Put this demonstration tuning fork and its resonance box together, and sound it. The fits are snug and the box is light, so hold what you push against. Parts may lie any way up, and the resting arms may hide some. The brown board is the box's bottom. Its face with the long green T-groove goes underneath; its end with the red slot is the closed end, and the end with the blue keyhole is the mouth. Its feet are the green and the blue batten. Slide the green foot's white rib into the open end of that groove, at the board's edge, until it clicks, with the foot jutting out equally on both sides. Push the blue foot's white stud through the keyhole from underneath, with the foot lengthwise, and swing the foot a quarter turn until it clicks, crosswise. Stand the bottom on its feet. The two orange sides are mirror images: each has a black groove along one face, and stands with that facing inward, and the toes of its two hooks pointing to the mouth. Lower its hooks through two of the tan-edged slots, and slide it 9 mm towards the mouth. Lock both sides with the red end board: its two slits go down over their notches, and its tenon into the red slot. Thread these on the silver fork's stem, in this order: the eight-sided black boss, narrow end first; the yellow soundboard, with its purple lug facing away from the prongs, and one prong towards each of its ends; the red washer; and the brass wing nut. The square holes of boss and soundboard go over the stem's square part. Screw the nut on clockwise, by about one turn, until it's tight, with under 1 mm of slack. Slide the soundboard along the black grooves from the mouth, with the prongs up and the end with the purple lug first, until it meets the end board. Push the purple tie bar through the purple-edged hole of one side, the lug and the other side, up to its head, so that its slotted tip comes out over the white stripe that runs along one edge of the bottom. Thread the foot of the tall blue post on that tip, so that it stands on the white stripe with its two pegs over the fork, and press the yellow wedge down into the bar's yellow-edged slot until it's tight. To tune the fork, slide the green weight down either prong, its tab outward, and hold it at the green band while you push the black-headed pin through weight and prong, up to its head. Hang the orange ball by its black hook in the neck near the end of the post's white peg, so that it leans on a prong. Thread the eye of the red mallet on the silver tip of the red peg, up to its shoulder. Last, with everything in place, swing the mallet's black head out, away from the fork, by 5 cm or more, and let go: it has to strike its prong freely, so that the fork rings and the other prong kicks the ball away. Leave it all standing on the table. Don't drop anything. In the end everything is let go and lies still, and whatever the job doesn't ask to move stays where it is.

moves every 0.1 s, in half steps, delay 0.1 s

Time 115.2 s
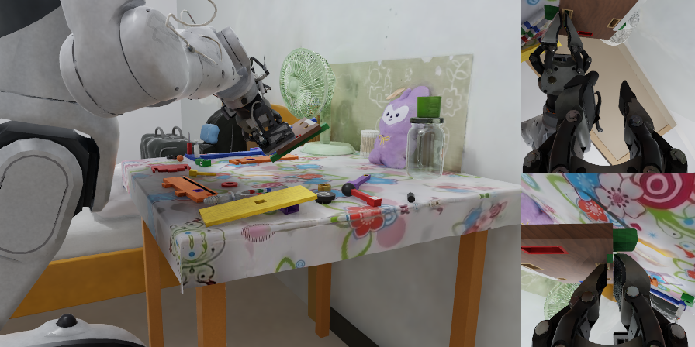C512 R505537478541575551412547502006e460496370 L498505491571544445570444545021e374475536

R481524517511540564495
R484522516506534554495
R488528514504524537495
R491536511503514523495
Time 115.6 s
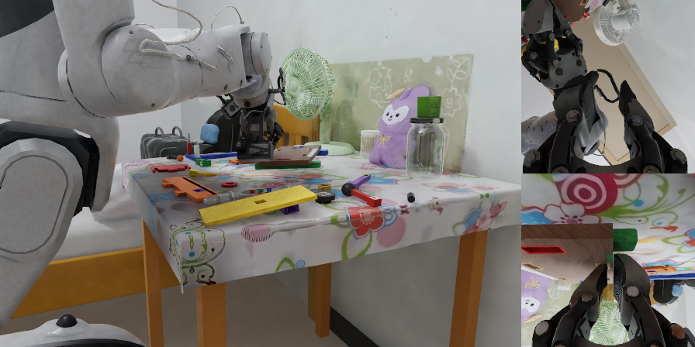C512 R501543480519586548405505529006e454498380 L498505491571544445570444545021e374474537

R495540504501506510495
R496540502
R499528502
R496518502 Le501492510
